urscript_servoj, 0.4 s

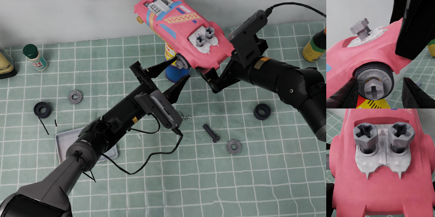R joints 16 93 -77 29 32 -39, 432 -102 250, 60 46 -65, 61 -79 0, 92. L joints -24 109 -57 37 -54 3, 419 -15 230, 61 -79 -1, -70 -53 -49, 42. Camera 91 49 953, 32 -3 -95, -10 -100 0
servoj([0.2854, 1.6235, -1.3352, 0.5094, 0.5583, -0.6766]) # right
rq_move(19) # right
servoj([-0.4221, 1.9048, -0.9933, 0.6384, -0.9498, 0.0555]) # left
rq_move(149) # left

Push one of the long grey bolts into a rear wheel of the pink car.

servoj([0.2908, 1.6230, -1.3333, 0.5047, 0.5586, -0.6714]) # right
rq_move(47) # right
servoj([-0.4133, 1.9290, -0.9959, 0.6156, -0.9885, -0.9876]) # left
rq_move(147) # left
